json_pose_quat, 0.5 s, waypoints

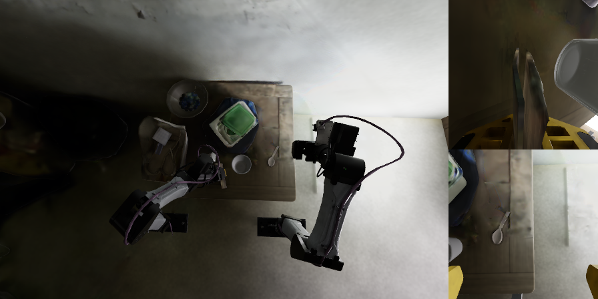R 280 -304 303, 46 0 -89, -1 -100 0, 94. L 219 9 26, 19 -63 -75, 21 -72 66, 12. Camera 59 -27 1050, 26 3 -96, 4 -100 -2
{"right": {"position": [0.280, -0.304, 0.303], "rotation": [0.001, -0.971, 0.004, -0.237], "gripper": 0.094}, "left": {"position": [0.219, 0.009, 0.026], "rotation": [0.347, 0.927, 0.134, 0.050], "gripper": 0.012}}

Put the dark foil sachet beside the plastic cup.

{"left": {"position": [0.217, 0.002, 0.022], "rotation": [0.348, 0.927, 0.132, 0.042], "gripper": 0.028}}
